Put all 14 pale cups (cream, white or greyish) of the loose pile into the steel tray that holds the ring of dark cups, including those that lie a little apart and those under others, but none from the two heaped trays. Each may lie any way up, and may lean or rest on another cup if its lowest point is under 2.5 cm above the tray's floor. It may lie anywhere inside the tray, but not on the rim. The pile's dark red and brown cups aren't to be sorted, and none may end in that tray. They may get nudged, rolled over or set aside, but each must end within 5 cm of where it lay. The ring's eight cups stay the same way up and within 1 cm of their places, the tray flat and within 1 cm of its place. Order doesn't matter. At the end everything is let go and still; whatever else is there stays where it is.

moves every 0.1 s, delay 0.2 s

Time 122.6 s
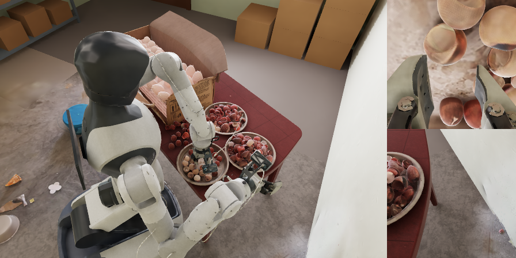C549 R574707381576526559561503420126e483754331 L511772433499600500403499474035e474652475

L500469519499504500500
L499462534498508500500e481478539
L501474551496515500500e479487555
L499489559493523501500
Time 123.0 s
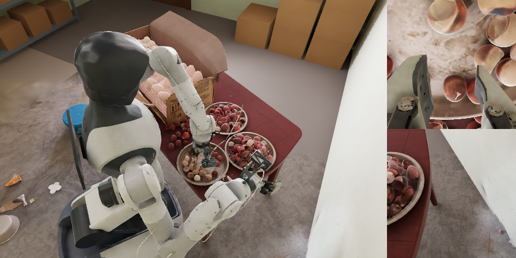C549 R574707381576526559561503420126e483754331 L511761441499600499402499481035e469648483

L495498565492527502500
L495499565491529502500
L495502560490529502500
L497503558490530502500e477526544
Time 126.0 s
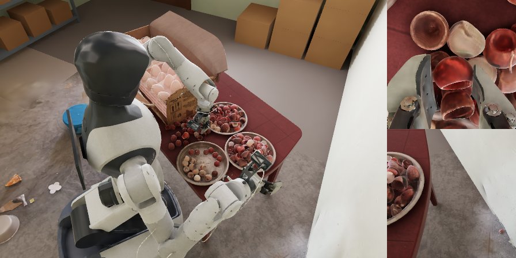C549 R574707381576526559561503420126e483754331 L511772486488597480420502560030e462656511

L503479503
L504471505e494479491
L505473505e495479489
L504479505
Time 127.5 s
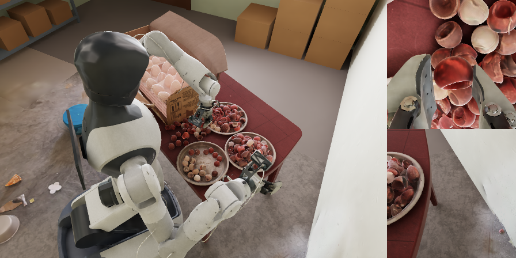C549 R574707381576526559561503420126e483754331 L516761484495600493422500563030e461647502

L500524494517507491490
L497522498514505493490
L496519498511505495490
L497513498505503497514
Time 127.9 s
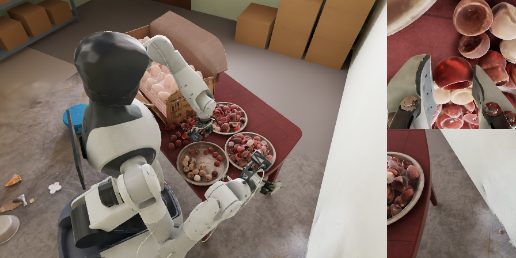C549 R574707381576526559561503420126e483754331 L518769480509598516427495568030e467646492

L497509497501501500507
L499504499
hold
hold
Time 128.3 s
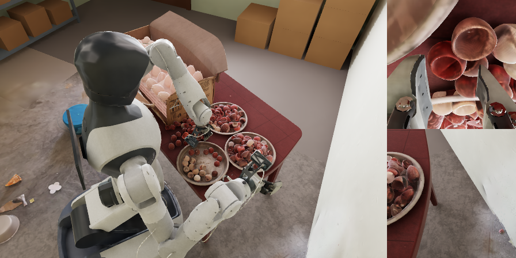C549 R574707381576526559561503420126e483754331 L518773479512597521429494570037e469648488

hold
hold
hold
hold
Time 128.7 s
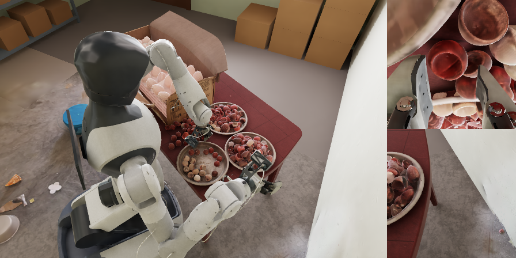C549 R574707381576526559561503420126e483754331 L518773479512597521429494570037e469648488

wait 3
L500498500
L500497500
L500492500
L499488500
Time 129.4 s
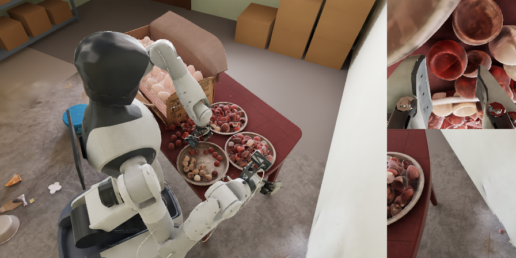C549 R574707381576526559561503420126e483754331 L518773479512597521429494570037e469647488

L499483499498493498500
L499480498496485496500
L497477498495480495500
L495474498495476494500
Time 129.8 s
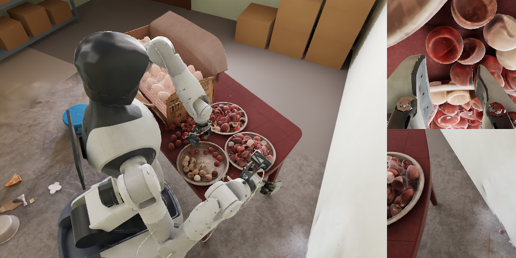C549 R574707381576526559561503420126e483754331 L517767479512597520421497561037e466643489

L489478497495474493500
L485484496494473492500
L481492496494472493500
L482496497494472493500
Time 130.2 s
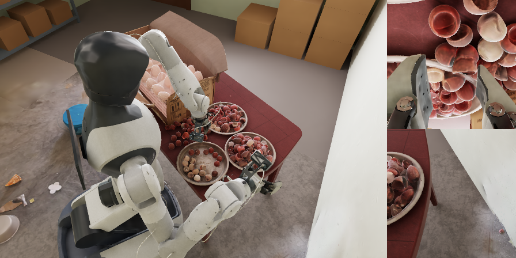C549 R574707381576526559561503420126e483754331 L512759478514598516404509525037e460637491

L485500498494473494500
L488502499495475495500
L492502500496479495500
L495501499496482496500e497504514
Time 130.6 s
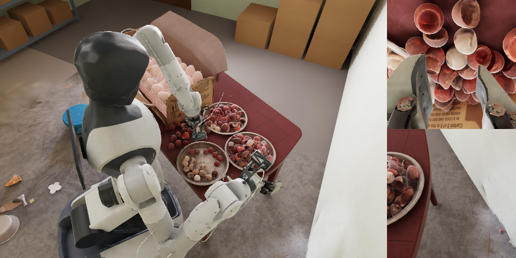C549 R574707381576526559561503420126e483754331 L506759477516598514403519483037e456634493

L497500499498491498500e498504511
L498501497
hold
hold
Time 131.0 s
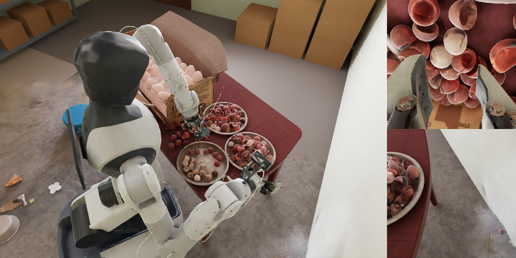C549 R574707381576526559561503420126e483754331 L505759477518597514408521467037e455635496

hold
L500508505
L500517512
L500526515
L502530514
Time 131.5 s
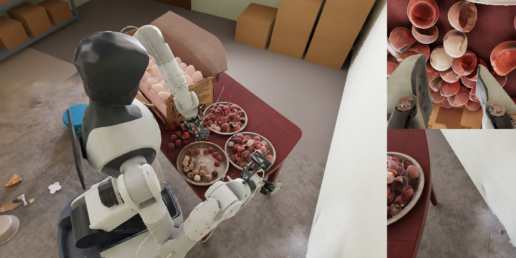C549 R574707381576526559561503420126e483754331 L505762479518597514408522468037e457637497

L502527510
L502523506
L503515503
L502510502e504510505
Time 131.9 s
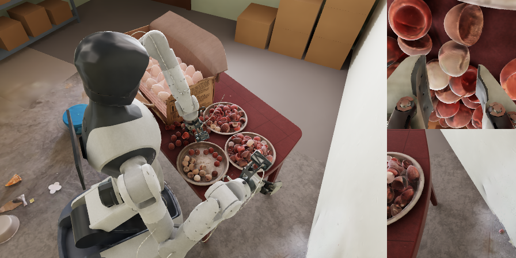C549 R574707381576526559561503420126e483754331 L506773483518597514408522468037e462643498

L502504501500500499473e501506505
L501502500499499499473
L499501500500500500483
L499501500500500501488
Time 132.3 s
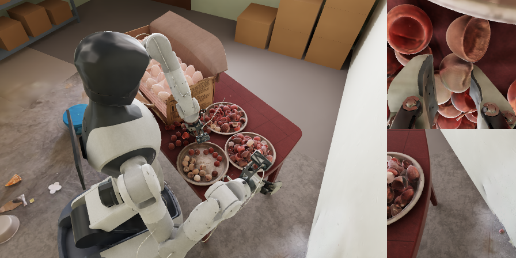C549 R574707381576526559561503420126e483754331 L507775483519597514408522468022e463646499

L499501500500500501488
L499501500500500500488
hold
hold
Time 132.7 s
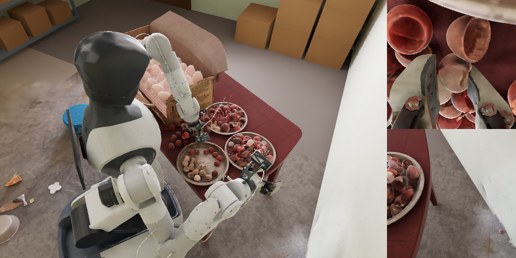C549 R574707381576526559561503420126e483754331 L507775483519597514408522468022e463646499

L498495499
L496488498
L495472496
L495460494
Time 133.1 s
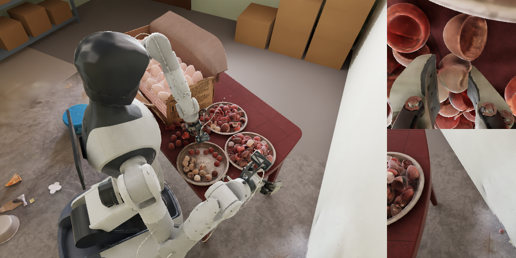C549 R574707381576526559561503420126e483754331 L505773483518597514408522468022e461644499

L497464495
L498472496
L499485498e490494505
L502494499e496499505
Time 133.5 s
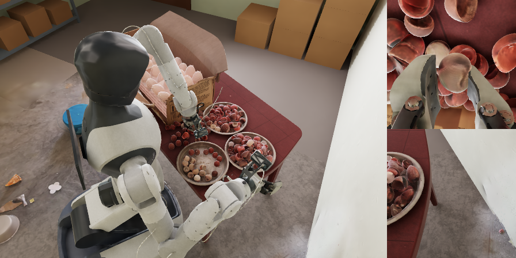C549 R574707381576526559561503420126e483754331 L503761482518597514408521467022e455637500

hold
hold
hold
hold
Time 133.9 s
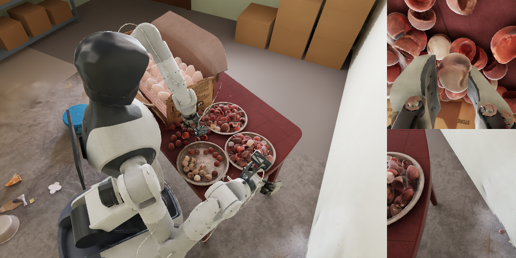C549 R574707381576526559561503420126e483754331 L503759481518597514408522468022e454636500

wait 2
L503497490498497502490
L505495480497494503490
L511495459496492503490
L513497443495491504490
L516501435495491504490
L517504436495490504490
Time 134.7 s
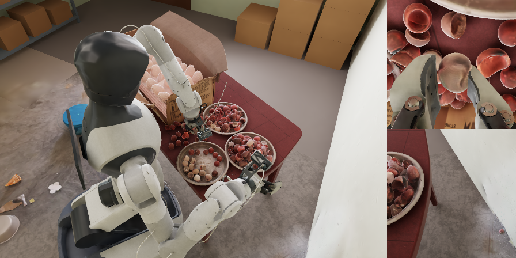C549 R574707381576526559561503420126e483754331 L506757466511599510412514455022e459639495

L514517448494490505490e529531483
L510528461494490505490e527536490
L503533479495491505490
L501531491496493504490
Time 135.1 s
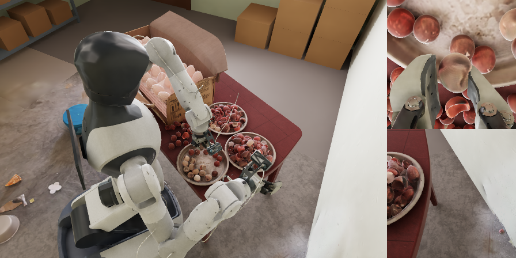C549 R574707381576526559561503420126e483754331 L511763446503600503419504441022e469647487

L500523499498495502514
L499515500499498501514
L500507500500499500510
L500503501
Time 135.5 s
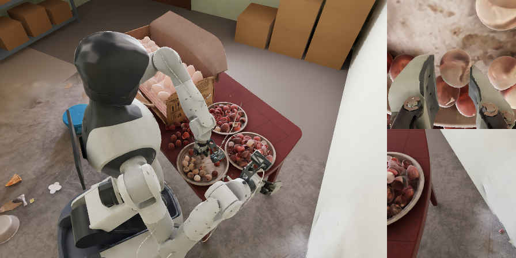C549 R574707381576526559561503420126e483754331 L511772443499600500423499436033e474656486

hold
hold
hold
L500492500
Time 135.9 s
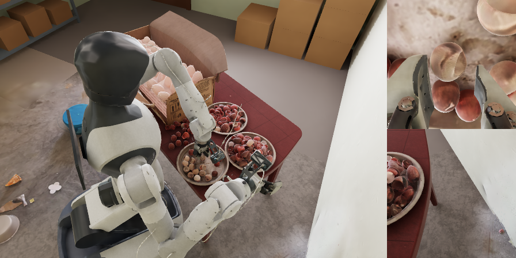C549 R574707381576526559561503420126e483754331 L511773443500600500423500436034e474656486

L499483500
L498464506498501499508
L495451512496501497508
L491447524492501493525
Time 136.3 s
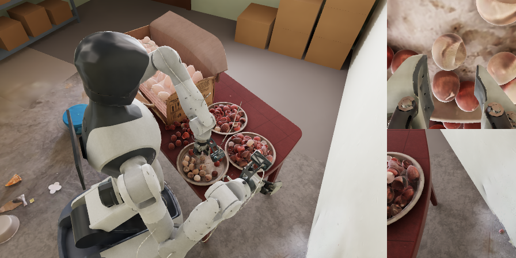C549 R574707381576526559561503420126e483754331 L510766444499600499423499436037e469651490

L484450532488503491521
L481454539486503489537
L479457540485502488527
L479460538484502489538e420510562
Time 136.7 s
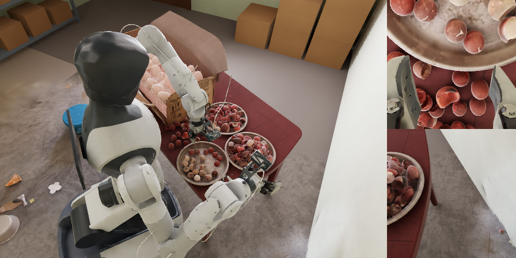C549 R574707381576526559561503420126e483754331 L506746456512598483420500439071e449642509

L481463535484502489526e421524554
L487474525486501490530
L492483515489501492519
L496492506494501496510
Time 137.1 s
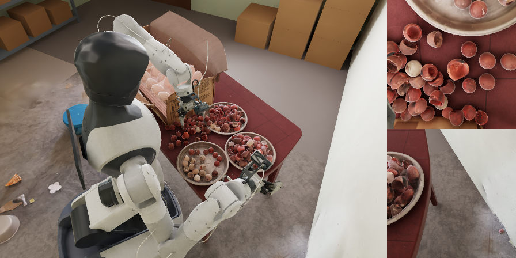C549 R574707381576526559561503420126e483754331 L499731471526589462418500442115e423645529

L499497502
hold
hold
hold
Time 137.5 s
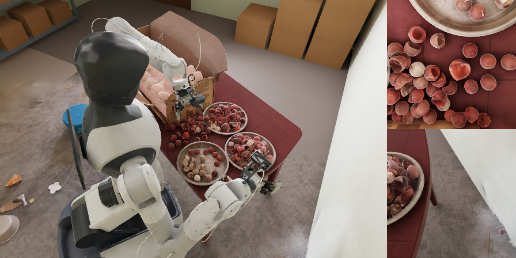C549 R574707381576526559561503420126e483754331 L498729472529586458418500443125e414649533

hold
L502502507
L505504513
L512507526
L515510535
L513508530
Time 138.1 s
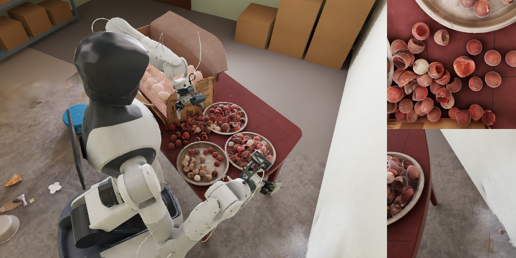C549 R574707381576526559561503420126e483754331 L500731477529586457417500444125e414651534

L509506520
L505503510
L502502504
L500500500
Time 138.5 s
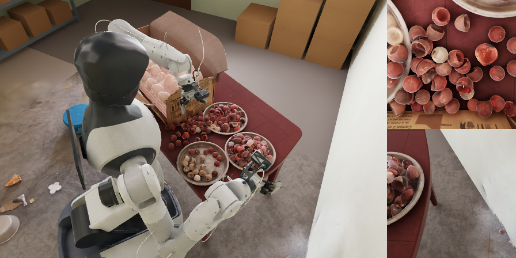C549 R574707381576526559561503420126e483754331 L504733486529586458418500443125e415653535

hold
L496508503506495503482
L491515506512490506482
L479530509516487509462
